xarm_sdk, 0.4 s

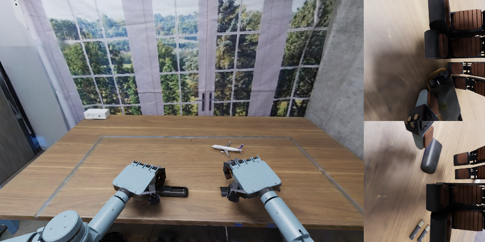R 476 -176 43, 17 1 -99, -97 18 -16, 58, tips -74 -68 112, -85 -135 118, -64 -151 116, -14 -82 62, 5 -92 53. L 484 97 8, 8 -12 -99, 100 -1 8, 38, tips -71 78 104, -80 133 114, -53 135 111, -12 82 61, 8 92 52. Base. Camera 50 0 526, 88 1 -47, 1 -100 0
right.set_servo_cartesian([475.8, -175.6, 43.1, -170.7, 2.4, -100.0])
right.set_gripper_position(341)
right.move_thumb(-73.6, -68.4, 111.9)
right.move_index(-85.5, -135.5, 118.4)
right.move_middle(-64.1, -150.9, 116.1)
right.move_ring(-14.1, -81.6, 61.6)
right.move_little(5.5, -91.8, 52.7)
left.set_servo_cartesian([483.6, 97.1, 7.9, 175.4, 6.8, 88.6])
left.set_gripper_position(221)
left.move_thumb(-70.7, 78.2, 103.6)
left.move_index(-79.8, 133.4, 114.2)
left.move_middle(-52.7, 134.7, 110.6)
left.move_ring(-12.0, 82.3, 61.2)
left.move_little(8.2, 91.6, 52.4)
base.move(0.0, 0.0, 0.0)

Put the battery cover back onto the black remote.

right.set_servo_cartesian([475.7, -174.9, 37.1, -170.7, 2.4, -100.0])
right.set_gripper_position(355)
right.move_thumb(-73.6, -68.5, 111.9)
right.move_index(-85.3, -135.1, 118.3)
right.move_middle(-63.9, -150.5, 116.1)
left.set_servo_cartesian([483.8, 97.1, 7.9, 175.3, 6.8, 88.7])
left.set_gripper_position(24)
left.move_thumb(-71.2, 78.2, 103.8)
left.move_index(-79.6, 133.0, 114.1)
left.move_middle(-52.6, 134.4, 110.5)
left.move_ring(-12.0, 82.2, 61.0)
left.move_little(8.2, 91.8, 52.8)
